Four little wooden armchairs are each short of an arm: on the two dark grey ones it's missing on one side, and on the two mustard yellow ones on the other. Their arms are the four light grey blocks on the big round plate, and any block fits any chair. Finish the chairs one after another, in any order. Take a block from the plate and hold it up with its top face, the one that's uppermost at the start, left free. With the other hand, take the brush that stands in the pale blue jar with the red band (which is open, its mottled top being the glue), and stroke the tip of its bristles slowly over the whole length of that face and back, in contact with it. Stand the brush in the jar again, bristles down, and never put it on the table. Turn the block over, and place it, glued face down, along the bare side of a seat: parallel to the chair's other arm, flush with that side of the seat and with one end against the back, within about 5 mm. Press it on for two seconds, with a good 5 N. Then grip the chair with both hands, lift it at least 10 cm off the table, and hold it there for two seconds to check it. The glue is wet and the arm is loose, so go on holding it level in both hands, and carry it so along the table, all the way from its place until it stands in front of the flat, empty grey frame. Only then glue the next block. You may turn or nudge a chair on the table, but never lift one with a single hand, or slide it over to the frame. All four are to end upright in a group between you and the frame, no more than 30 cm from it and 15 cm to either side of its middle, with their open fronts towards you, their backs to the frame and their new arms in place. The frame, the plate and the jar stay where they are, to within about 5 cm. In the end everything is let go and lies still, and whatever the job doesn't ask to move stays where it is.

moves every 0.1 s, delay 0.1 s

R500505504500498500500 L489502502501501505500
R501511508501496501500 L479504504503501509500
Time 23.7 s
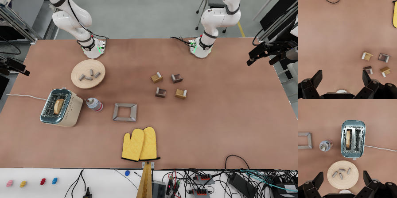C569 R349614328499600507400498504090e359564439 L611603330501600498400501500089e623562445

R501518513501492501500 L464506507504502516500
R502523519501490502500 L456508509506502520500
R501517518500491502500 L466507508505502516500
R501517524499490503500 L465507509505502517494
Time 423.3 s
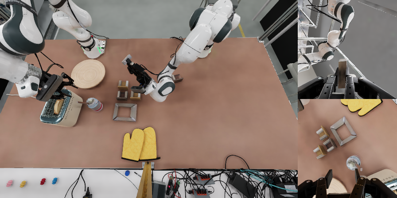C569 R390648319525596507447520418055e363566433 L466626360443426535563433461017e578610400

R476536478511498511494
R479534482510499509500
R484525487508499507500
R489522492505499506500
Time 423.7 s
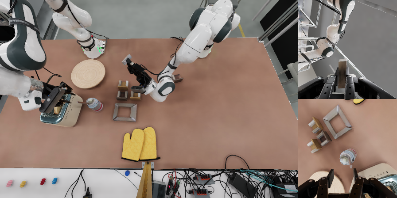C569 R385656314518597516446523419049e364572421 L466626360443426535563433461017e578610400

R492520496504499505500
R495519500503499504500
R496520500503499503500
R496521501503499503500
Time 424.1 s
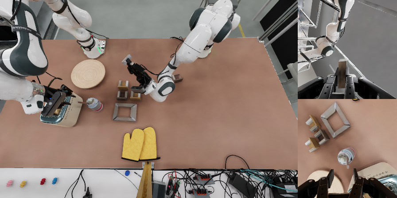C569 R384658313516597518445524420049e364573418 L466626360443426535563433461017e578610400

R497523501502499503500
R497524502502499503500
R497523502502499503500
R497520502502499503500
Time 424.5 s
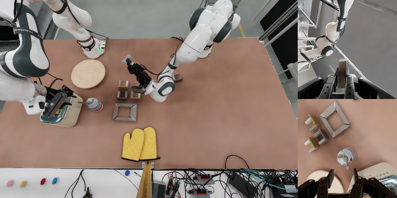C569 R384661313516597518445524420049e364574418 L466626360443426535563433461017e578610400

R497517501502499503500
R497515500502499503500
R497514500501499503500
R497514500501499503500
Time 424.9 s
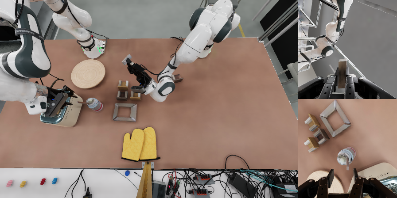C569 R384662313516597518445524420049e364574418 L466626360443426535563433461017e578610400

R497513500501499503500
R498510500
R499505499
hold
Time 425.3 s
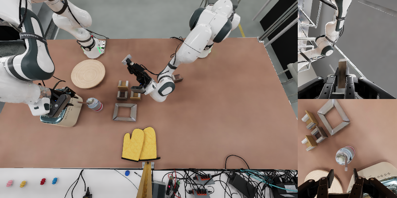C569 R383665314514597520445524420049e365574417 L466626360442426535563433461017e578610400

R500498500
R500497500
R500497500
R500497500
R500497500
R500497500
R499497500
R499497500
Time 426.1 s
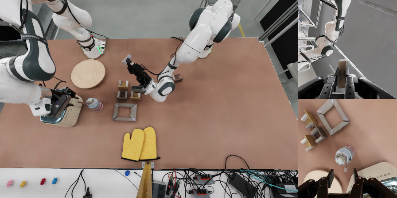C569 R383666313513597519445523420049e365575416 L466626360442426535563433461017e578610400

R499498501
R499499502
R499499502
R499499502
R499499502
R499499502
R499500502
R500500502
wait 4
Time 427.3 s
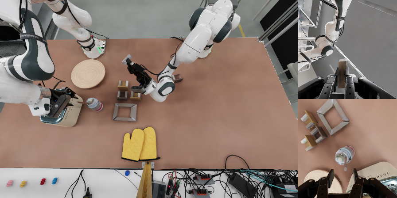C569 R383665313513597519445523420049e365575416 L466626360442426535563433461017e578610400

R500509502501501499500
R499518503501503499500
R501528505501504499500
R503535504501503499500
R504529502
R506528501499502498494
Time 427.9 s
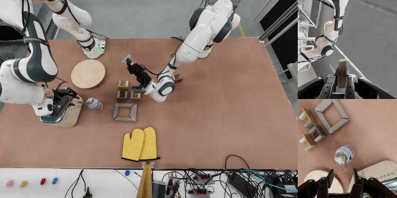C569 R382671316513597521443525421049e364575416 L466626360442426535563433461017e578610400

R507525499499502498494
R508525498499501498494
R508521498
R508519497
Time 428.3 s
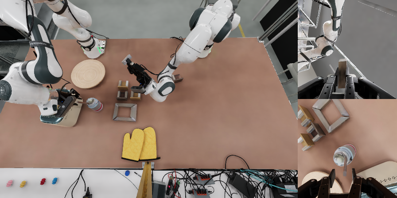C569 R382676317513597521443525422042e364575416 L466626360442426535563433461017e578610400

R507518496
R507518496
R507518495
R508519495
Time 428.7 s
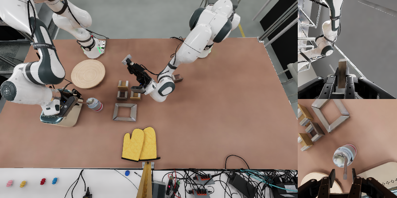C569 R383679318513597521443525422042e365575416 L466626360442426535563433461017e578610400

R508518495
R507515495499501498492
R507512494499501498492
R507510494499501498492
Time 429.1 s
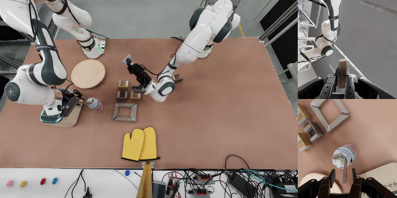C569 R383681319513597521443525422039e365575416 L466626360442426535563433461017e578610400

R507509493
R507509493
R506508495
R505506496
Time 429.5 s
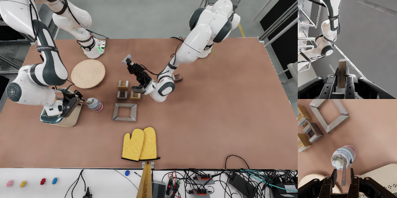C569 R384683318513597521443524421035e365575416 L466626360442426535563433461017e578610400

R503503498
R501500498
R500498499
R500497499500500499490
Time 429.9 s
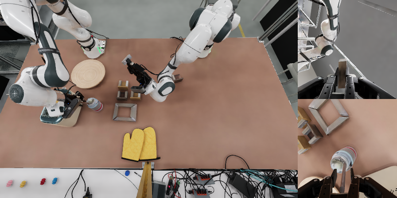C569 R385685317514597521442525422035e365576415 L466626360442426535563433461017e578610400

R500497499500500500490
R500497499500499500490
R500498500
R500498500
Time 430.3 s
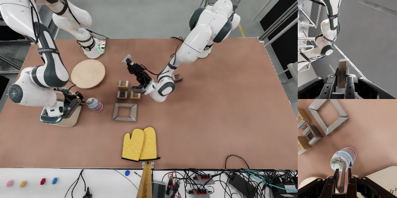C569 R385684317515597520442525422024e365576415 L466626360443426535563433461017e578610400

hold
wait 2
R499500502
hold
R499500501500500500476
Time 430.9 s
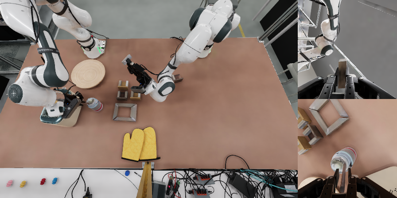C569 R385684317515597520443525422024e365576415 L466626360443426535563433461017e578610400

R499500500500500500476
R499500500500500500478
R499500500500500500493
R499500500500500500493
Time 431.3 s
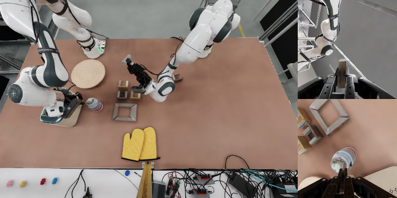C569 R385684317515597521443525422008e365576415 L466626360443426535563433461017e578610400

R499500500500500500493
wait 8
R497488498
R495476495
R493457494
R492443493
R494434495
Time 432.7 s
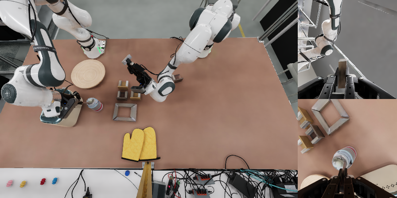C569 R384678316515597521443526422008e365576415 L466626360443426535563433461017e578610400

R497431498
R499432500
R500434501
R503436504497502501493
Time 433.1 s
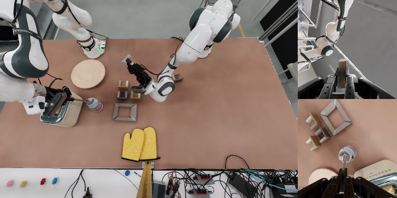C569 R383658315516596521444526421008e364574418 L466626360443426535563433461017e578610400

R506437507496503501493
R515440517492504500493
R524442527488505499493
R532452535486506498493
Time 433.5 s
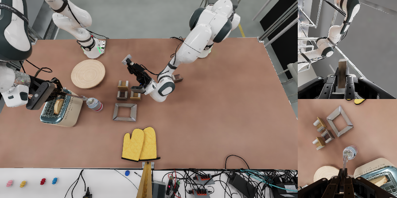C569 R384639316516597516445523420008e364571423 L466626360443426535563433461017e578610400

R535464541485507498493
R535474545485507497493
R526488537489506497493
R524490536488506497493
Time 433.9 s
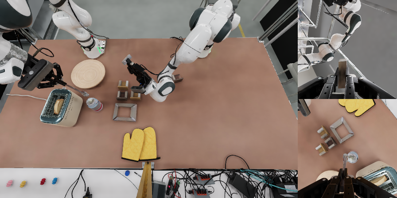C569 R393625324517598502443512419008e364564439 L466626360443426535563433461017e578610400

R525489535487506496493
R529486536485507495493
R525489532488506496493
R525487535488506496493
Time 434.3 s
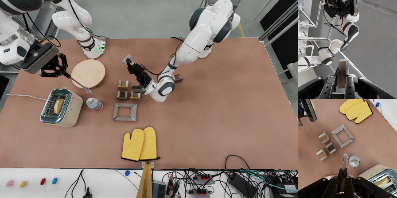C569 R399621331520598490441504419008e363561455 L466626360443426535563433461017e578610400

R526485536487506496493
R529482537485507495493
R523487531488506496493
R523486534488506496493
